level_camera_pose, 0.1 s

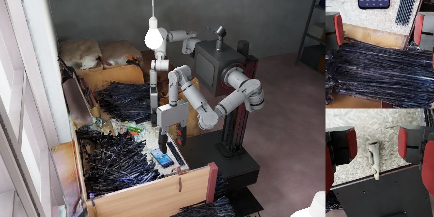R -64 1238 1642, -1 100 1, -6 -1 100, 69. L 57 1121 1249, 1 100 -3, 88 0 48, 106. Camera 1288, 0 56 83, 100 0 0
R484810660499600501494499600069 L514780562501600497588500548106

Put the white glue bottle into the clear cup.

R484810660499600501494499600066
